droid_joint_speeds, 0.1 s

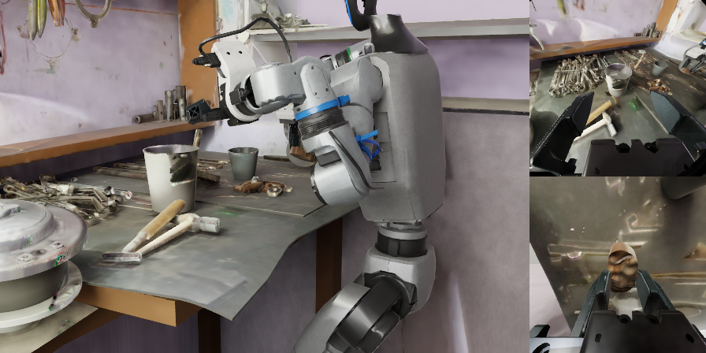R joints -90 -75 95 6 34 17 64, 284 -214 52, 0 19 -98, 100 -3 -1, 32. L joints 15 44 91 -45 -38 82 -77, 166 269 191, 88 -39 -27, -39 -92 7, 82. Camera -367 951 272, 53 -82 -21, -84 -54 -1

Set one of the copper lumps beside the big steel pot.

[-0.03, -0.02, 0.02, -0.09, -0.04, 0.06, -0.01, 0.45, 0.00, 0.00, 0.00, 0.00, 0.00, 0.00, 0.00, 0.00]
